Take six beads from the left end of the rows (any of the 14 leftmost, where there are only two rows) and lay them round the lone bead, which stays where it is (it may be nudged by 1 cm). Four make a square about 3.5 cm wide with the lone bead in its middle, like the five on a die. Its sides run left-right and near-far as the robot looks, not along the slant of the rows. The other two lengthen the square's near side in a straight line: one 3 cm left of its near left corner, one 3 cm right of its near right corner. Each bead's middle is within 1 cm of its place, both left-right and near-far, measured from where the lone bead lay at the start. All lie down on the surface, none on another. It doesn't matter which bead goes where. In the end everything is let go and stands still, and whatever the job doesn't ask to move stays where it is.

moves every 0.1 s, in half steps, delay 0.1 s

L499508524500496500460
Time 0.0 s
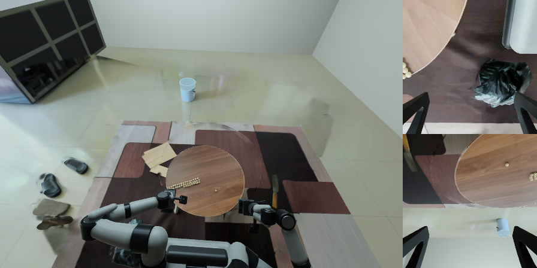C546 R571723338506582557400502508089e604718249 L461768353499600505494505400089e404683300

R498496500 L495518546500492500460
R498496500 L494524564498486500460
L496528562496484498463
L497526558496484498479
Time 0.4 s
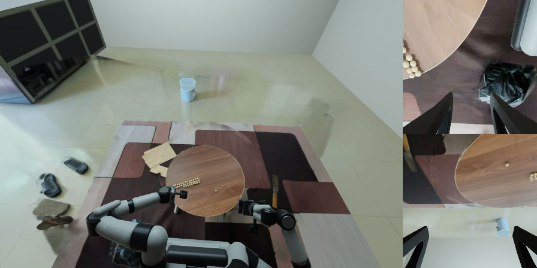C546 R571723338506582557400502508089e604718249 L461772363499600505499505400031e406687305

L495526556496482500493e526526540
L498528560496480498500e531528542
L498524570498480498500
L499512548500488500500
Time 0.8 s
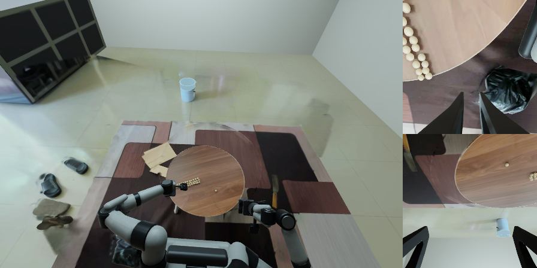C546 R571723338506582557400502508089e604718249 L460778375500600502511502401016e411694313

L498518540496488500500
L497524552496484500500
L492528571498480500500
L499514542500488500500
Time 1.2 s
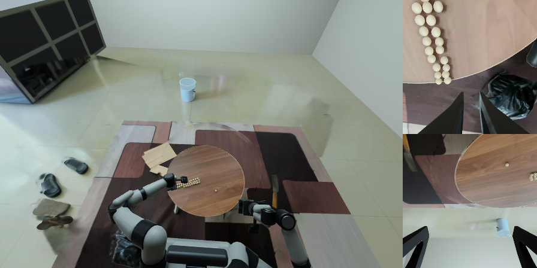C546 R571723338506582557400502508089e604718249 L460782386500600500522500402016e417699320

L500516534500492500500
L496522538498490500500
L493522545500490500500
L499512524
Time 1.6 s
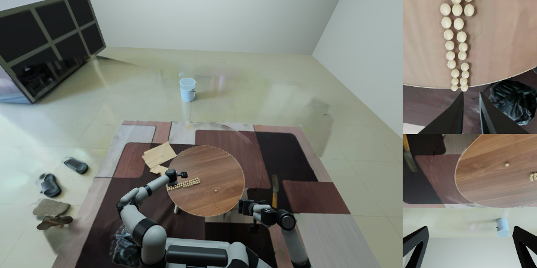C546 R571723338506582557400502508089e604718249 L460786395500600500529500404016e423704324

L499512516
L493516516500496500500
L491518517
L495516514
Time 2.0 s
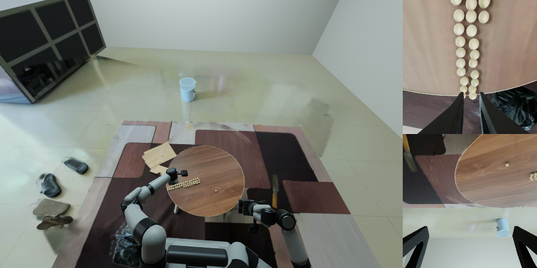C546 R571723338506582557400502508089e604718249 L460789398501600500531499405016e426706326

L497508510
L494506504
L492508502
L492512502
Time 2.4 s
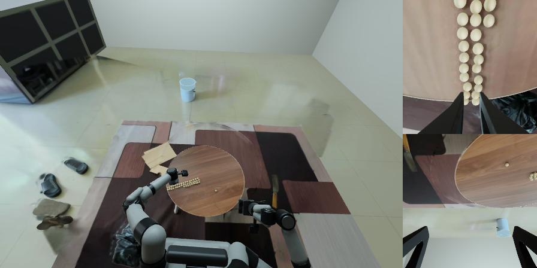C546 R571723338506582557400502508089e604718249 L461791399502600500531499405016e428708327

L492512502
L492510504
L490506507
L490502507
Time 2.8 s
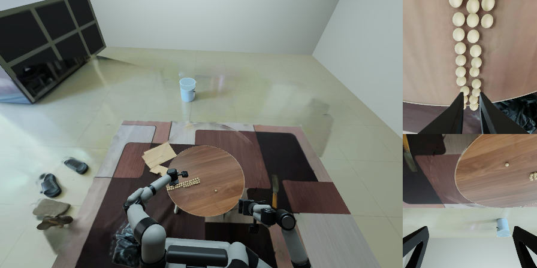C546 R571723338506582557400502508089e604718249 L461793399502600498531498405016e428709327

L492500506
L492498506
L490498507
L490496509
L492498504
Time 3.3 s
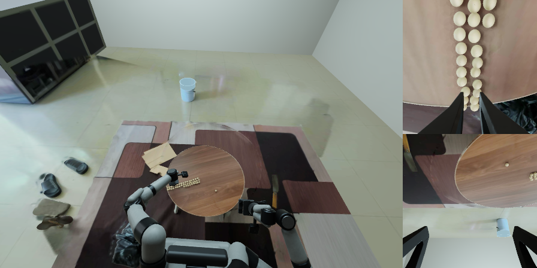C546 R571723338506582557400502508089e604718249 L461794399502600499531498405016e428710327

L494500502
L496498502
hold
L494506506
L491512511
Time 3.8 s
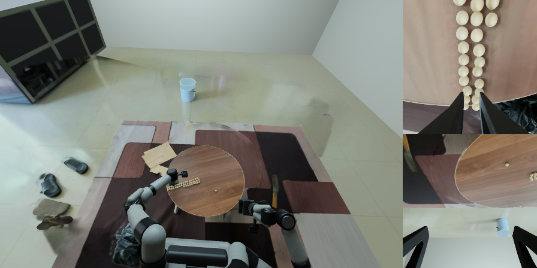C546 R571723338506582557400502508089e604718249 L460794400501600500531499405016e428710327

L491512511
L500512504
L502512502
L502512500
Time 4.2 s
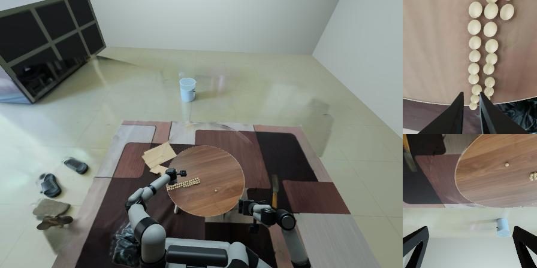C546 R571723338506582557400502508089e604718249 L458795402501600500532500405016e429711327

L504514498
L504514498
L502510498
L502504498
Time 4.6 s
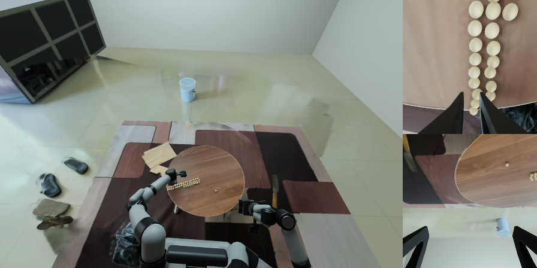C546 R571723338506582557400502508089e604718249 L458798402501600500531499405016e430712328

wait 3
L506504500
L510508499
L508514500
L504516500
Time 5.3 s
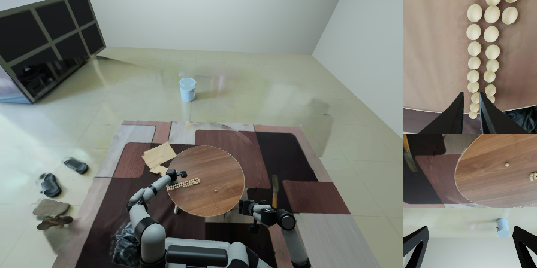C546 R571723338506582557400502508089e604718249 L459799402501600500531500405016e431712328

L500516500
L502514500
L502512500
L502514498
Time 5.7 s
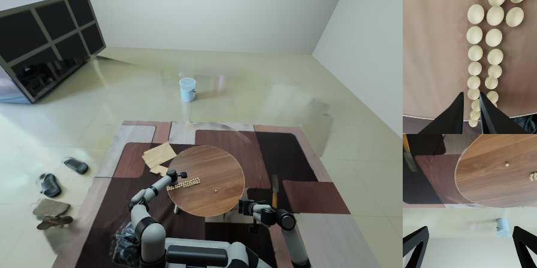C546 R571723338506582557400502508089e604718249 L459801402501600500531499405016e432714328

L502510498
L502506498
hold
hold
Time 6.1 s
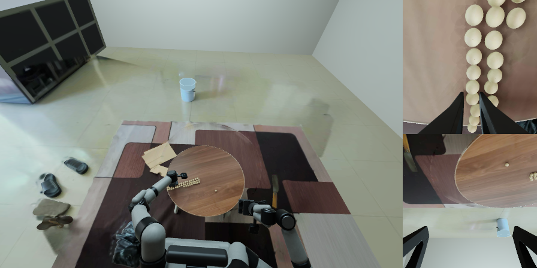C546 R571723338506582557400502508089e604718249 L459803402501600500531499405016e432715328

hold
L500500502500500500490
L500500500500500500490
hold
hold
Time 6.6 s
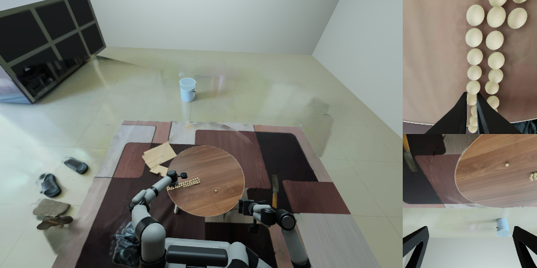C546 R571723338506582557400502508089e604718249 L459803402501600500532499405009e432714328

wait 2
L500478500
L500456500
L500462500
L500486496
L501504488
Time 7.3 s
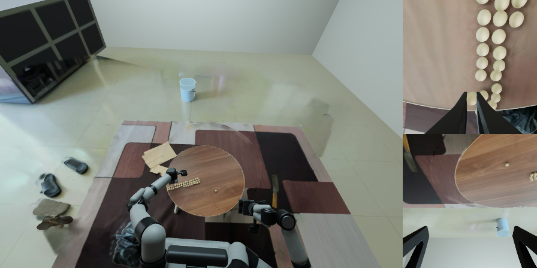C546 R571723338506582557400502508089e604718249 L459796404500600503531503405009e431712328

L501508486494498500500
L501506488
L503506490
L504502494
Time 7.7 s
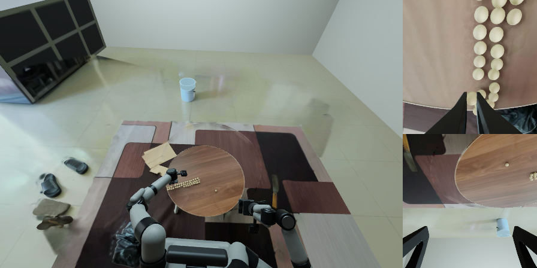C546 R571723338506582557400502508089e604718249 L458797403500600501532501405009e431712328

L502502496
hold
hold
hold
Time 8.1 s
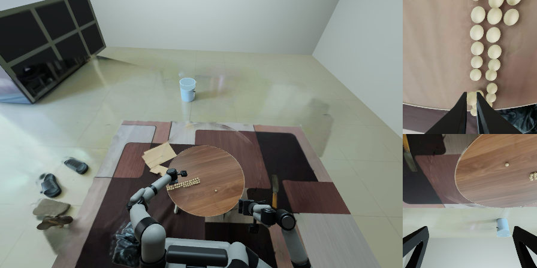C546 R571723338506582557400502508089e604718249 L459797402500600501532500405009e431712328

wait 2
L514484497
L532468494502500498500
L558468495506502496500
L570474496508502498500
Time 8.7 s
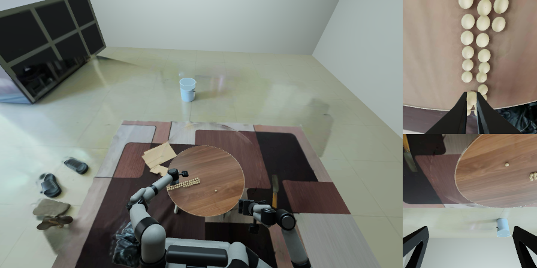C546 R571723338506582557400502508089e604718249 L462794401501600499533499406009e431711328

L562488494506502498500
L570494492506504496500
L570494492508502498500
L579498487508502498500
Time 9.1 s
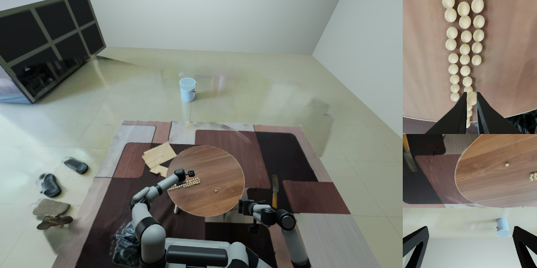C546 R571723338506582557400502508089e604718249 L474792399502600503533502406009e434712330

L585500487508502496500
L581498489508502496500
L578498489508502496500
L578498489508502496500
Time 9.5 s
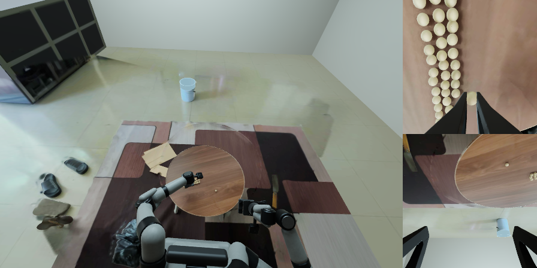C546 R571723338506582557400502508089e604718249 L489792396505600506533504406009e440716331

L579498489508502496500
L580496491508502496500
L580496493510502497500
L576496493510502497500
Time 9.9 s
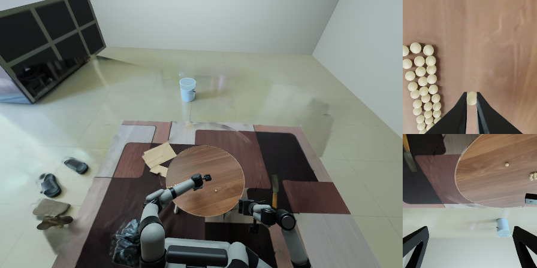C546 R571723338506582557400502508089e604718249 L505792393508599509533506406009e448720332

L566500492508500498500
L556502495508500500500
L550502499506500500500
L544500499
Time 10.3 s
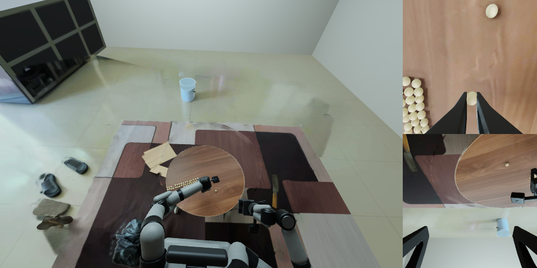C546 R571723338506582557400502508089e604718249 L518792390510599512533508406009e456724332

L522498503
L516502505506500502500
L514508505506500502500
L516510503
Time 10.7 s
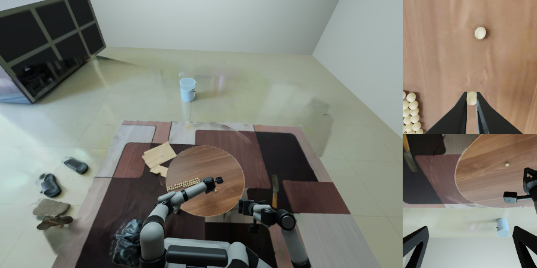C546 R571723338506582557400502508089e604718249 L524793389511599512533508406009e461725332

L516504505e514496503
L506506508506500502500
L502508506
L502508508
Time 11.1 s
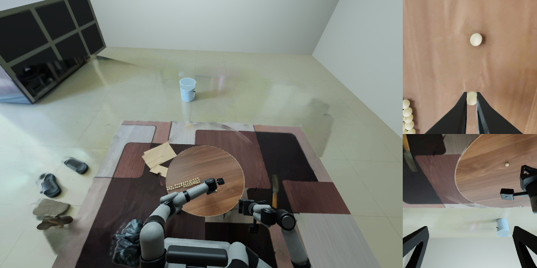C546 R571723338506582557400502508089e604718249 L526795389510599513533509406009e463725332

L500510506
L500510506
L500506508
L501502510
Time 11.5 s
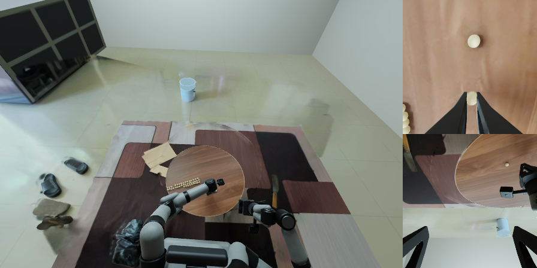C546 R571723338506582557400502508089e604718249 L526797388510599512533509406009e464726332

L501498510
L501496510
L499496510
L499496510
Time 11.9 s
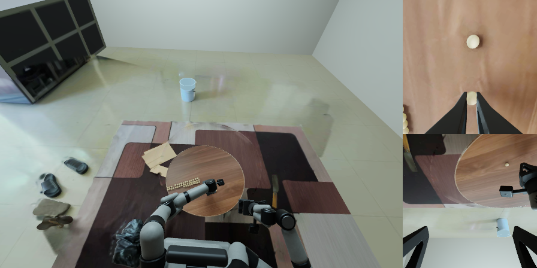C546 R571723338506582557400502508089e604718249 L526797388510599513533509406009e464726332

L500498508
L500498504
hold
hold
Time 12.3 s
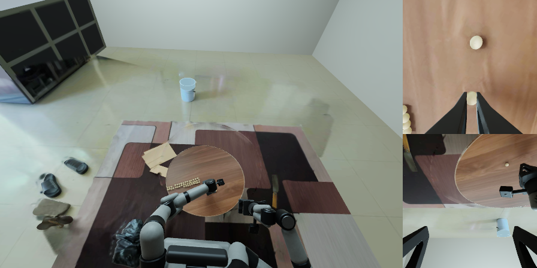C546 R571723338506582557400502508089e604718249 L526797389510599514532510406009e464726331

L500506502
L502512502
L504514500
L502514500
L502512500
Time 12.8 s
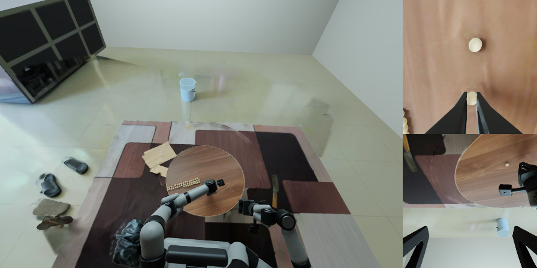C546 R571723338506582557400502508089e604718249 L527799389510599514532511406009e465727331

L500512502
L500510502
L500510502
L502506502
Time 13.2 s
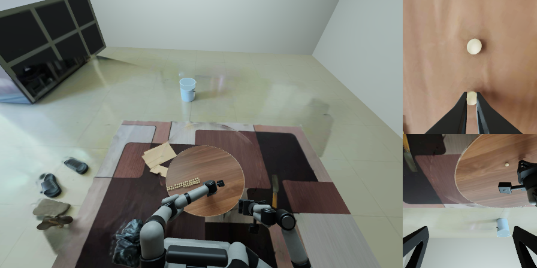C546 R571723338506582557400502508089e604718249 L527802389509599514532511406009e465728331

hold
hold
hold
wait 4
L500498500500500500519
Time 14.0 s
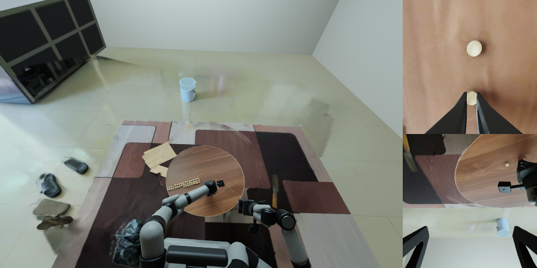C546 R571723338506582557400502508089e604718249 L527802389510599514532510406009e466728331

L500498500500500500519
L498500500500500500513
hold
hold
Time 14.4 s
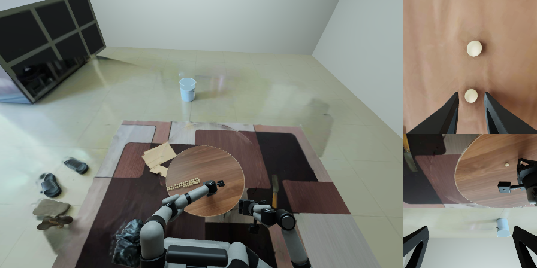C546 R571723338506582557400502508089e604718249 L527802389510599514532510406026e466728331

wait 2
L500492500
L500486498
L494466498
L486452499
L460458500496502502500
L438474500492504502500
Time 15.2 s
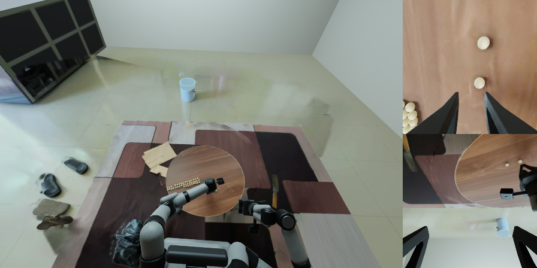C546 R571723338506582557400502508089e604718249 L525794391510598516532512406026e462726332

L430490500492504504500
L428498502494504504500
L432500496492508504500
L430500496492508504500e448462499
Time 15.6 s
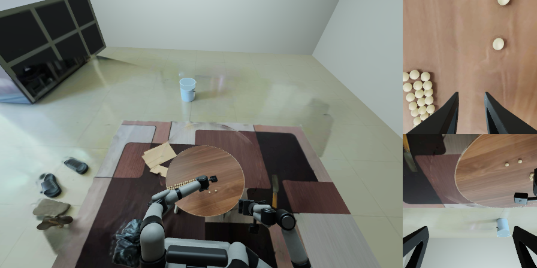C546 R571723338506582557400502508089e604718249 L512792392508599513529510405026e452721333

L450502499494504502500
L450500503496504502500
L444500499494506502500
L424502499490506505500
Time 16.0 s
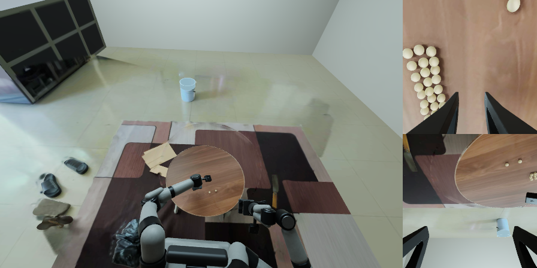C546 R571723338506582557400502508089e604718249 L501791394507599510525508404026e445715332

L446506497492504504500
L452504497494504502500
L446504495492506502500
L418506497490504505500
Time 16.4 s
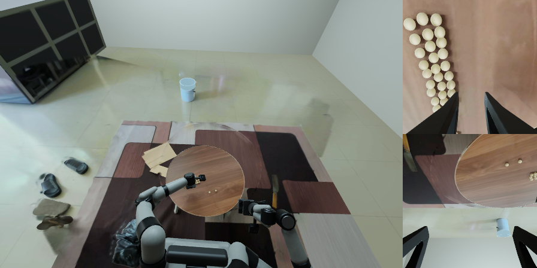C546 R571723338506582557400502508089e604718249 L490791395505600507521506403026e438711331

L446504497492502504500
L448504497494502504500
L442506497494506502500
L426504498492506502500
